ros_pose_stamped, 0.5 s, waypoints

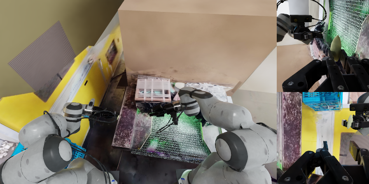R 394 -33 271, -7 95 -29, 0 29 96, 45. L 381 198 290, -3 -96 -29, 0 29 -96, 19. Camera -77 33 1129, 62 1 -79, -2 -100 -3
right_pose: {position: {x: 0.3944, y: -0.0334, z: 0.2714}, orientation: {x: 0.020, y: -0.803, z: -0.595, w: 0.028}}
right_gripper: {position: 0.0450}
left_pose: {position: {x: 0.3815, y: 0.1976, z: 0.2898}, orientation: {x: -0.008, y: -0.802, z: 0.597, w: 0.010}}
left_gripper: {position: 0.0186}

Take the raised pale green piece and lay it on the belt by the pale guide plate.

right_pose: {position: {x: 0.3828, y: 0.0106, z: 0.2764}, orientation: {x: 0.007, y: -0.742, z: -0.671, w: 0.012}}
right_gripper: {position: 0.0449}
left_pose: {position: {x: 0.3976, y: 0.1383, z: 0.2834}, orientation: {x: -0.003, y: -0.741, z: 0.672, w: 0.003}}
left_gripper: {position: 0.0001}
